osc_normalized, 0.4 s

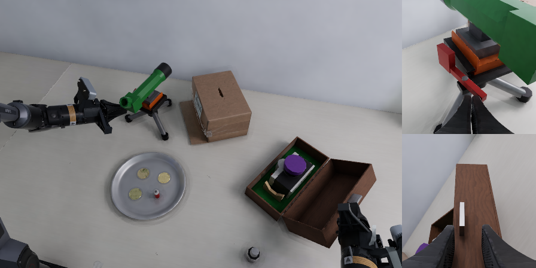R 296 -337 118, 93 -16 -33, -36 -57 -73, 24. L 466 297 94, 67 -64 -38, -69 -73 2, 0. Camera 1 -67 688, 58 15 -80, 25 -97 0

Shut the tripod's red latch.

[0.106, -0.017, -0.033, 0.004, -0.004, 0.002, 0.53, 0.064, -0.121, 0.005, -0.036, -0.047, -0.171, 1.00]
